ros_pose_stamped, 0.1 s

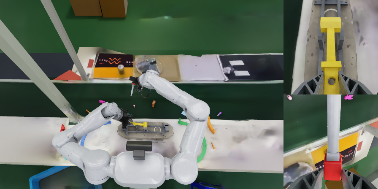R 575 63 364, 48 46 -75, 2 85 53, 20. L 351 83 153, 1 -53 -85, -100 -2 0, 18. Camera -124 -32 1317, 53 4 -85, 3 -100 -2
right_pose: {position: {x: 0.5748, y: 0.0631, z: 0.3638}, orientation: {x: 0.075, y: 0.932, z: 0.265, w: 0.235}}
right_gripper: {position: 0.0197}
left_pose: {position: {x: 0.3507, y: 0.0834, z: 0.1525}, orientation: {x: 0.686, y: -0.673, z: 0.197, w: 0.194}}
left_gripper: {position: 0.0180}

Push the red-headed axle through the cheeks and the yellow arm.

right_pose: {position: {x: 0.5764, y: 0.0551, z: 0.3471}, orientation: {x: 0.084, y: 0.938, z: 0.249, w: 0.226}}
right_gripper: {position: 0.0000}
left_pose: {position: {x: 0.3506, y: 0.0833, z: 0.1525}, orientation: {x: 0.686, y: -0.673, z: 0.197, w: 0.194}}
left_gripper: {position: 0.0000}
